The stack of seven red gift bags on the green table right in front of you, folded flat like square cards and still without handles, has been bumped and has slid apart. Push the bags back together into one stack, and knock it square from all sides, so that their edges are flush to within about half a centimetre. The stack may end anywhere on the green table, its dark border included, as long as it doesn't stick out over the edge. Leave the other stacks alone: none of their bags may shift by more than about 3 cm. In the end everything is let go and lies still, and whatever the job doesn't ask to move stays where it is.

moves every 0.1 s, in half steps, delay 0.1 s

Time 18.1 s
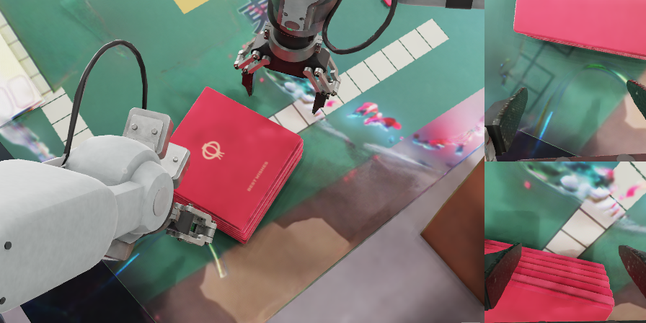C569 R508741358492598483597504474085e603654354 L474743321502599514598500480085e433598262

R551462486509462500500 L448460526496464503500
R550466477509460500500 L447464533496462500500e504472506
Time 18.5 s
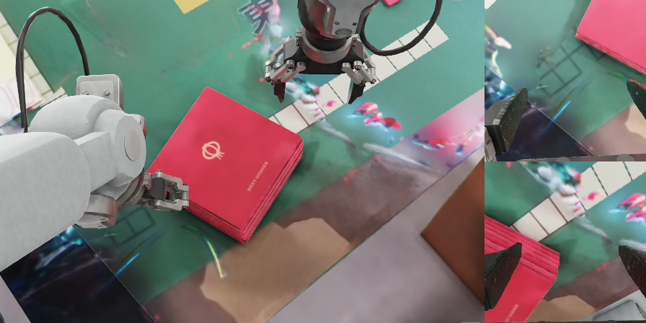C569 R519734353496599487600504502085e612648357 L465736326500600510600500508085e432594261

R529488447508460502500 L459488563495462502500
R522494444508460502500 L469494570497462501500
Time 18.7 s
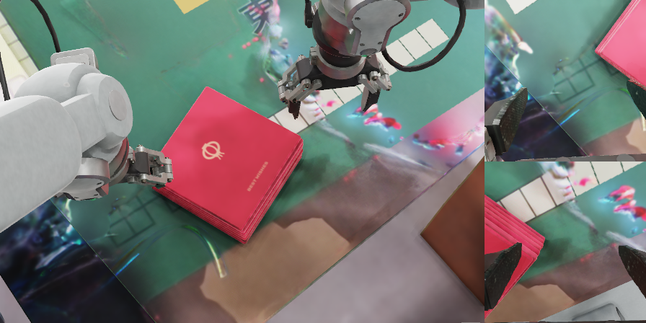C569 R523732347498599489599504516085e615644358 L460734331498600507597501522085e434593264

R511504439508460502500 L481506568496462500500
R504512435507460503500e488486512 L490512568496462500500
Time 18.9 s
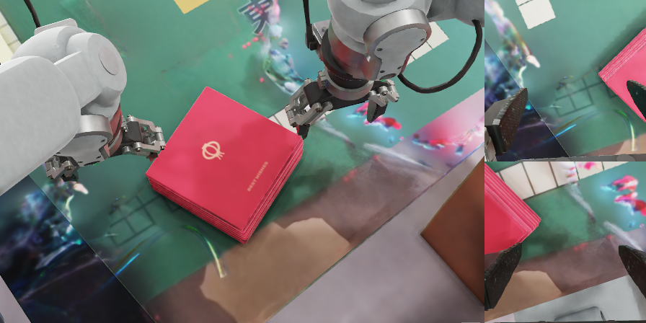C569 R525732341499600492595504531085e616644358 L458734338497600505593501536085e436595268

R491520438505460503500e473488514 L502520567496462500500
R486522449508460502500 L509524562496462500500
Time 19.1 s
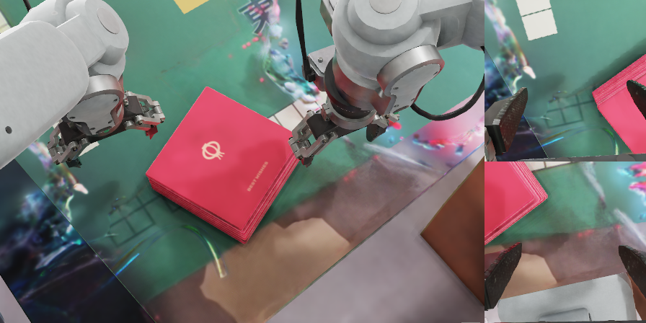C569 R525734334498600494590504544085e614643359 L458736344497600502587501549085e439599273

R473530454507462503500 L519532553496462498500e520586518
R469536457506460505500 L524538549498462499500e519598507
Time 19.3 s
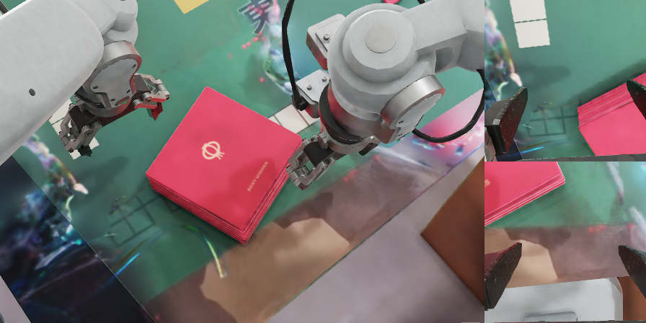C569 R524736329498600496582504556085e610644360 L459738350497600500580503560085e443605277

R467544471506462505500e456506504 L537548535498458495500
R468550483505464503500e453502506 L541548526496460494500
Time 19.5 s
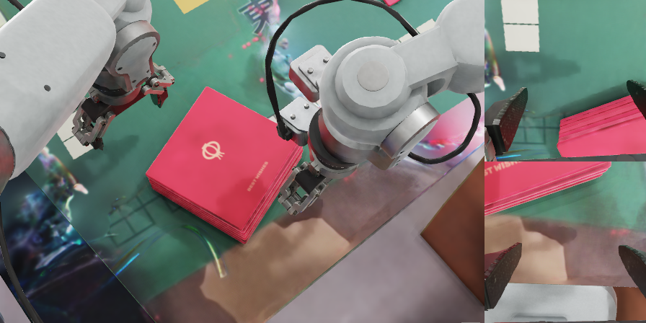C569 R520740323496600497573505568085e606646359 L462742354498600498570502571085e445614278

R468548503507464503500 L533546514497464496500e527582499
R471544511507468503500 L529544505498466495500
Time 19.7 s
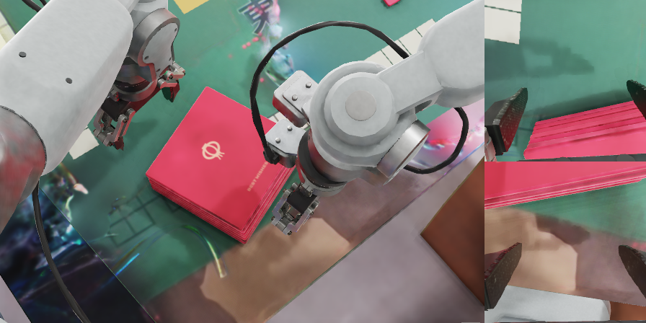C569 R517745321495600498563505578085e602646360 L465747356500600497560503580085e448621279

R480536515505478503500 L527536499498474495500
R480522519502490501500 L520522496498488499500
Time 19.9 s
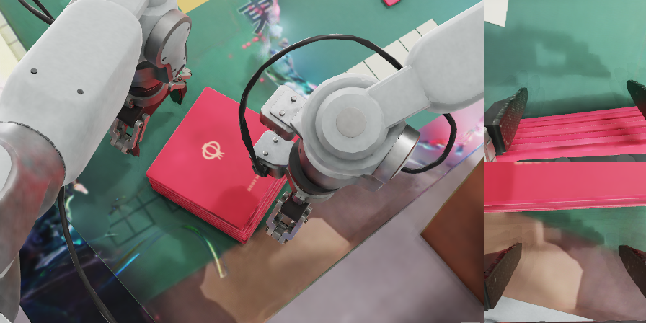C569 R515749321493600499554505584085e599647360 L468751356502600496551502586085e450628279

R481512526e470482512 L519512491e501542478
R479506526e466476515 L519508489e498546471
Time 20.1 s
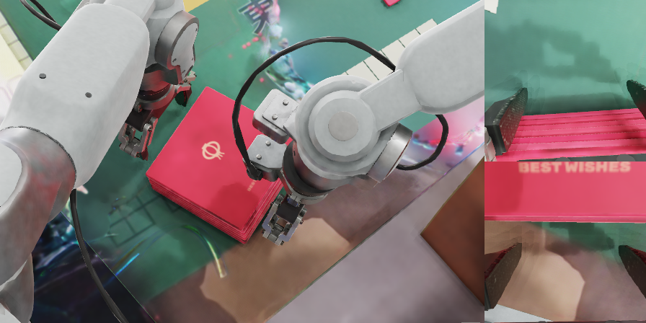C569 R513751322493600498551505586085e597647360 L470753356502600496549503587085e451631278

R486504524 L520508490
R491504520 L514502493
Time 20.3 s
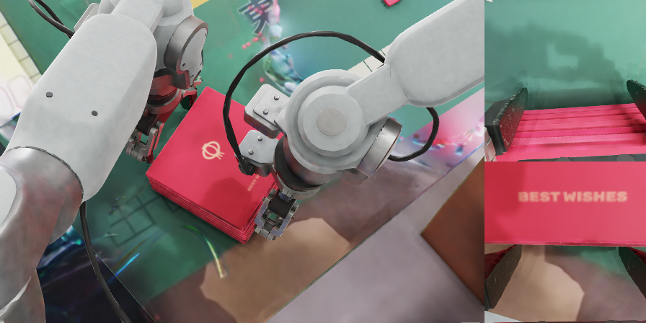C569 R511751324493600498551505586085e594645361 L472754354502600496548503588085e451635276

R490502517 L507500494
R487500518e478480509 L510502494e503536475
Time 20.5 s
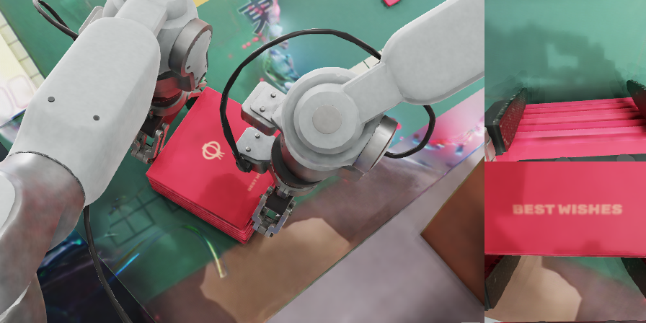C569 R511752325493600499551505586085e593644362 L474754354503600496548502588085e451636275

R491498515e479476512 L505502494e505544471
R491498518508502506500 L514504493496498489500
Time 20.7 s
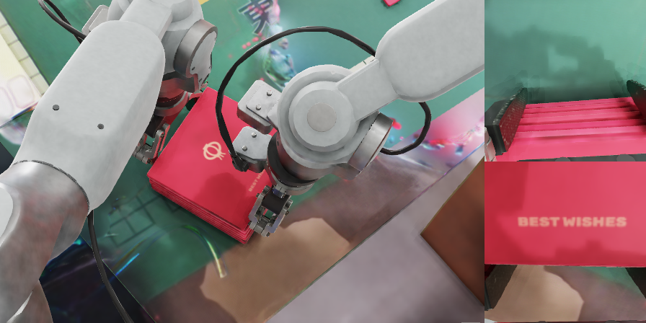C569 R510752325494600498551505586085e592643362 L473753354501600496548503587085e451639273

R489498519513502515500 L514502493492500485500
R489496519515500520500 L514502493489500481500e522528501
